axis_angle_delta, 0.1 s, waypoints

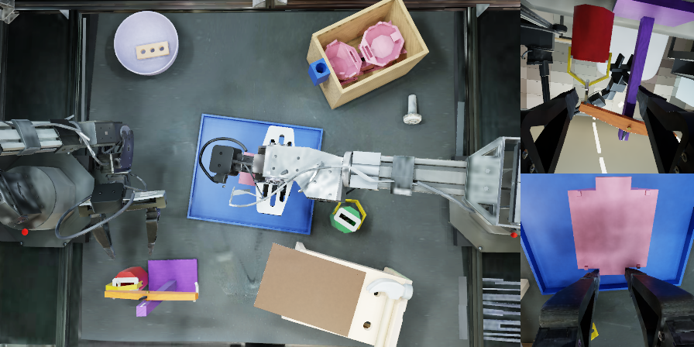R 50 -22 81, 0 -1 -100, 99 -16 0, 22. L -99 255 111, -98 -9 -18, 12 -98 -15, 60. Camera 0 -8 853, 7 3 -100, 1 -100 -3

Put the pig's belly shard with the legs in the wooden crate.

right position: 1.2 -0.3 3.5; rotation: 0.78 -0.07 0.62 1.5; gripper: 0.0
left position: 0.3 -1.3 1.0; rotation: 0.43 0.60 0.67 5.2; gripper: 6.0
